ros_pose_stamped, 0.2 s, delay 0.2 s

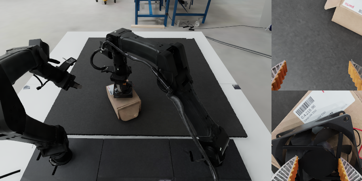R 303 70 135, -1 0 -100, 96 -30 -1, 48. L 275 283 177, 44 -34 -83, -59 -81 2, 70. Camera -214 -10 626, 70 2 -71, 2 -100 -1
right_pose: {position: {x: 0.3026, y: 0.0705, z: 0.1346}, orientation: {x: -0.805, y: -0.594, z: 0.004, w: 0.002}}
right_gripper: {position: 0.0480}
left_pose: {position: {x: 0.2749, y: 0.2833, z: 0.1769}, orientation: {x: 0.911, y: -0.294, z: 0.274, w: 0.098}}
left_gripper: {position: 0.0696}

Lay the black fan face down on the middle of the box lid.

right_pose: {position: {x: 0.3038, y: 0.0710, z: 0.1246}, orientation: {x: -0.805, y: -0.593, z: 0.006, w: 0.002}}
right_gripper: {position: 0.0039}
left_pose: {position: {x: 0.2749, y: 0.2834, z: 0.1768}, orientation: {x: 0.911, y: -0.294, z: 0.273, w: 0.098}}
left_gripper: {position: 0.0698}
